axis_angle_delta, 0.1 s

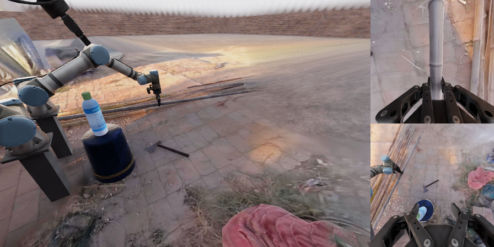R 368 -250 790, 48 2 -88, 4 -100 -1, 88. L 830 264 209, 3 0 -100, 23 97 1, 27. Camera 353 -1073 848, 43 74 -52, 86 -50 0

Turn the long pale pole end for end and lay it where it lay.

right gripper: 8.8
left position: 0.7 -0.7 -1.4; rotation: -0.35 -0.52 0.78 0.9; gripper: 0.0
